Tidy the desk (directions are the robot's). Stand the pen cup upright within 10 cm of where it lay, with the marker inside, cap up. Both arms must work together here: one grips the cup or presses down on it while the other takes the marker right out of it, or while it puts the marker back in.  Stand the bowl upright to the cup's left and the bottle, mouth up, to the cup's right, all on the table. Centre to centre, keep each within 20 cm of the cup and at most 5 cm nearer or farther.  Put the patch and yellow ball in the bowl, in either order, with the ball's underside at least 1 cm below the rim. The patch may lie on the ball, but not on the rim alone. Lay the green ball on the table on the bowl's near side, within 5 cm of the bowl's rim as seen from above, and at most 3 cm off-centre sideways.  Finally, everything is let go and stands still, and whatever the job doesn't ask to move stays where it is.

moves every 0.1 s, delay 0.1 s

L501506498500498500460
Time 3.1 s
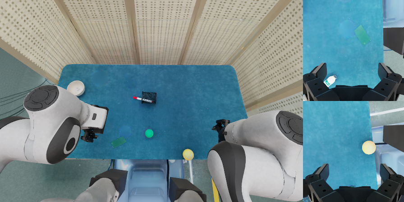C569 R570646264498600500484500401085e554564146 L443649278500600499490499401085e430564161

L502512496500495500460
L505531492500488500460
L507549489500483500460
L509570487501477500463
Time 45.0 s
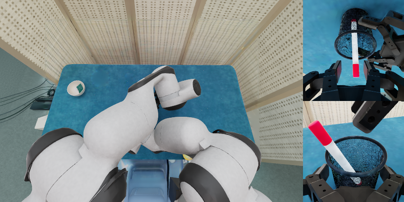C569 R498708324529541587595500469085e543583241 L502683327445582517476504403038e464574240

R490459463 L449476509506473494500
R497445468502502500500 L428485514508467492500
R504436473502503500500 L415492515508464491500
R520440471496509505500 L414499515510463490500
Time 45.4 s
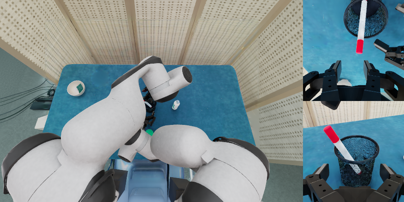C569 R495700315529542586594501467085e543577235 L488676331445583510499511401038e459571238

R533449468491514508500 L417502515511464489500
R551466458485521514500 L421505514512464488500
R562479449481526518500 L423506514512465488500
R569489442479529520500 L424507515512465488500
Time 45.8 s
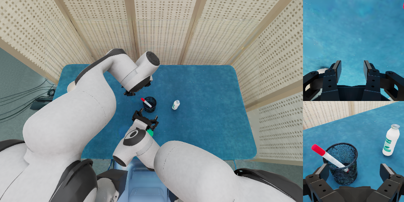C569 R503689305538557573586507450085e545565218 L459676338451587501536521409038e450568238

R572493438478531521500 L424508517512465488500
R572495437478531522500 L425510518512464489500
R571495438479532523500 L426512520512464489500
R571496439479532523500 L427515522513464489500
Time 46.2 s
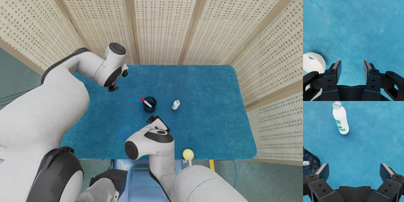C569 R523691287542582539561506421085e548558197 L432677343461592496567526431038e442567239

R569498438479532524500 L427519525513464489500
R566502437479531525500 L427524528512464489500
R562505436479531526500 L426527531512464490500
R554507440480528523500 L433530533511467491500
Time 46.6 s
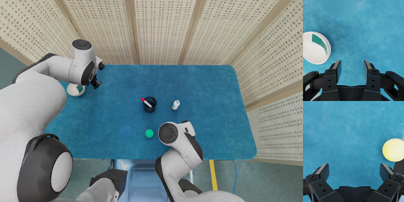C569 R545692270527596503527495404085e550556182 L407680347472596496590524463038e434569242

R546508445480525522500 L440531533510469492500
R531507459485518517500 L458528530508477494500
R520505471489512513500 L473523527506483495500
R509502484493506508500 L490516523504490497500
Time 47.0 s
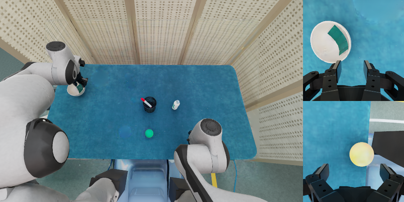C569 R560695256505598480502480402085e555556178 L387687351480598499598520492038e428573248

R502501491496502504500 L500510519502494498500
R498500495497499502500 L505507516501497499500
R498500497498498502500 L506505514
R498500497498498502500 L506506512
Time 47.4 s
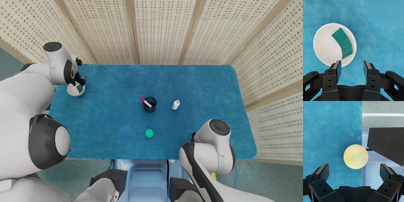C569 R562695253500597477498477403085e556555178 L384689353481598500598519498038e427576251

R498500497498498502500 L506506511
R498500498 L506506509
L504505507
L502503503
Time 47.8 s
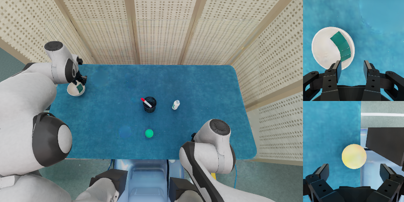C569 R562695252499597476499476403085e556555178 L385690356482598500598518499038e427577252

R498499501
R499499502 L499498498
R499499502 L499497497
R500499502 L499497496
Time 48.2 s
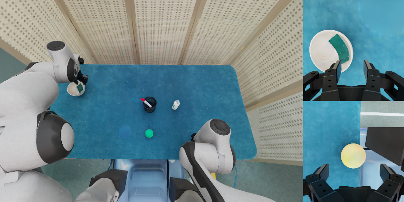C569 R561695252499597475500475403085e557555178 L386691357482598500598518499038e428578254

L499498496
L500498497
L501498497
L501498498
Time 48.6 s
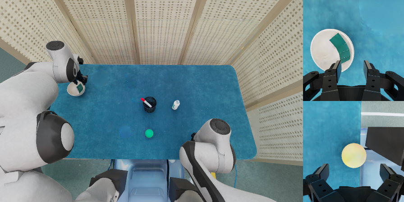C569 R561695252499597475500475403085e557555178 L385691357482598500598518500038e427578254

L501498498
L501498498
L501498498
L501499498
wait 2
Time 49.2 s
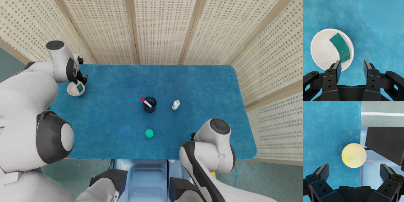C569 R561695252499597475500475403085e557555178 L385690357482598500598518500038e428578253

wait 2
R500505500 L498505502
R499509501 L497508506
R499520499 L494519510
R498531498 L491531514
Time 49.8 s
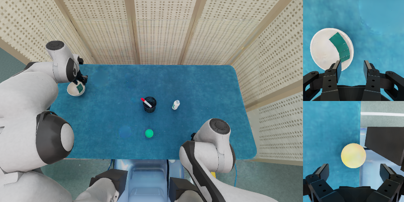C569 R561696252499597475500475403085e557555180 L385690356482598499598518500038e428578254

R498540496 L488542515
R497547492 L486548517
R498544490 L485547518
R498540490 L486542517503501500500
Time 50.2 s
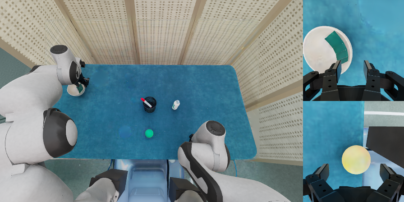C569 R561705251498597474500474403085e558556189 L384699356483598497598517501038e427582257

R498531493 L487533517503502500500
R499524495 L489526517503502500500
R499516494 L492518512503502500500
R500511493 L495514507504502500500
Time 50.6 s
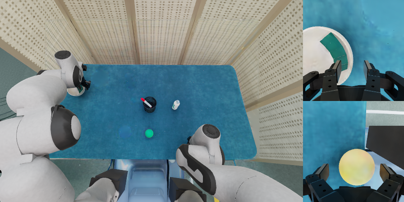C569 R560714249498596473501473404085e559557199 L383708356483598496598517501038e426586261

R500507494503500498500 L496511507504502500500
R500504495503500498500 L496510506503502500500
R500503497503500498500 L496508506503502500500
R500502497503500498500 L496507507503502500500
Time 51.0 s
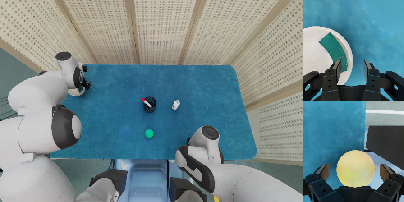C569 R560715248498596473501473404085e559557201 L382709356483598497598518501038e426587261

R500502498503500498500 L496507508503502500500
R500502498502500498500 L496507507503502500500
R500501497 L496507506
R499500498 L497507504
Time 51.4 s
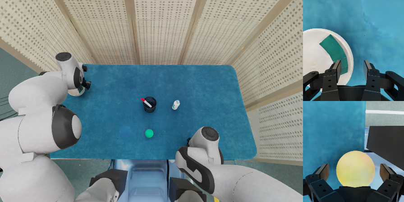C569 R561716248498597474500474403085e559557201 L382709357482598499598518500038e426587261

L499505503
L501502503
L502500503
L502498503
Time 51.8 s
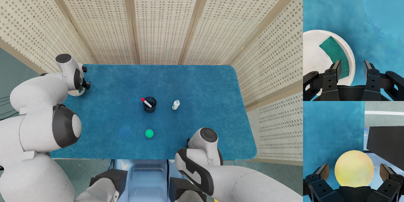C569 R560716247499597475500475403085e559557201 L381711357482598500598518500038e425588262

R501498501 L501498502
R501498501 L500498502
R501499500 L499498501
hold
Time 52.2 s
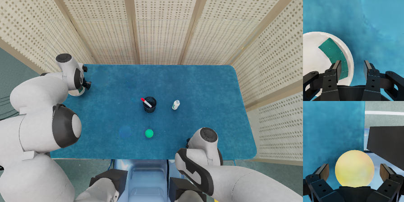C569 R560716247499597475500475403085e559557201 L381711358482598500598518500038e425588262

hold
hold
hold
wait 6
R500499500500500500460 L500500499499500500462
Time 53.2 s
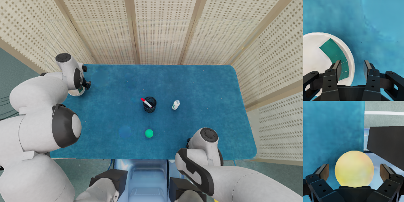C569 R560716247499597475500475403085e559557201 L381711358482598500598518500038e425588262

R500499500500500500460 L500500499500500500462
R500499500500500500460 L500499500500500500464
R500499500500500500460 L500499500500500500474
R500499500500500500460 L500499500500500500483
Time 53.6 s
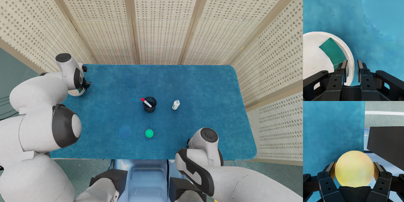C569 R560716247499597475500475403058e559557200 L381711358483598500598517500012e425588262

R500499499500500500460 L500499500500500500492
R500496499500500500460 L500495500500500500493
R500493499500500500460 L500492500500500500493
R498484501500500500460 L509486498500495500493
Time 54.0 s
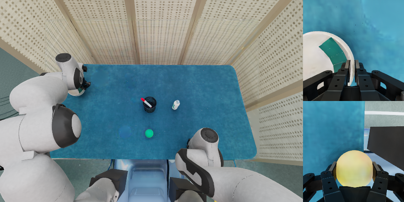C569 R560715247499597476500476403054e559557199 L381711358483598500598517500007e425588262

R497475503 L517480496500490500493
R490465509502500500490 L537478491500479500493
R484457515504500501490 L555478487501470501493
R473455523505501501490 L571482482501461502493
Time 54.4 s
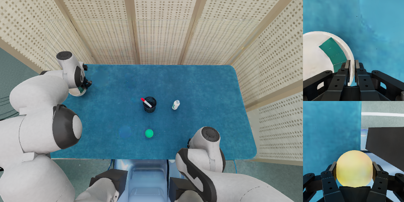C569 R560710248500597475500475403053e558556192 L386708357484599497598516510007e428587261

R463455529506501501490 L581486476500456502493
R455459533506501501490 L584490471500453502493
R451464535506501502490 L582491469500451502493
R449470537505501502490 L579492471500450503493
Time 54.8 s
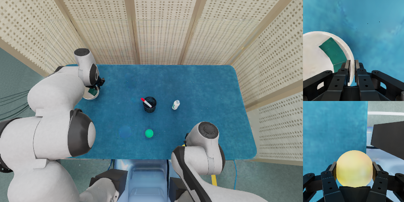C569 R552698255502598482501482402053e555555180 L411706354487599490586516549007e439584259

R448474538505501502490 L577491472500450503493
R450480537504501503490 L577491477501450503493
R451484535503502503490 L578491480501450503493
R460491527501502503490 L574494480501452502493
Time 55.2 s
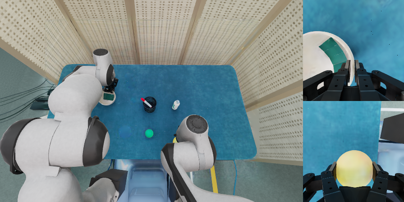C569 R539688266502599490501490400053e554556178 L441706349493598484548517586007e450583256

R467497521500502503490 L569496479500454502493
R477502514498501503490 L552501481500462502493
R483504509498501503490 L536506484500469503493
R486504507497501503490 L516510488500479503493
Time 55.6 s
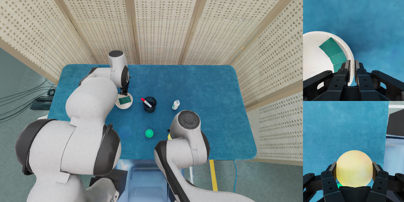C569 R534687270502600492501492400053e554556180 L461707345499598482515518597007e457583254

R487504506498501503490 L503513492500487503493
R487503506498502503490 L494511491501492503493
R487503506498502503490 L491509489502495503493
R489503505498501503490 L492505491502496503493
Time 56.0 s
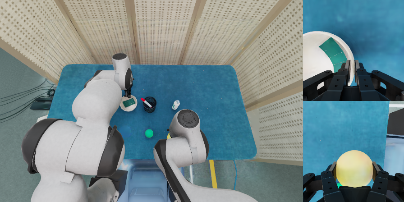C569 R533687270502600491501491400053e553555181 L464710342501598480504520598007e459583254

R492502503 L494501494503496502493
R496502502 L496499497504496502493
L497498498504497502493
R502499500 L497498498504497502493
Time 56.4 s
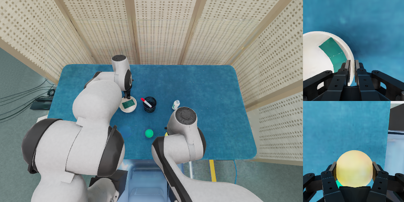C569 R530688271500599490500490401053e553556185 L463711341501598479503521598007e459583254

R502498499 L497498498504497502493
R502498499 L497498497503497502493
R501498499 L497499497
R501498499 L498499498
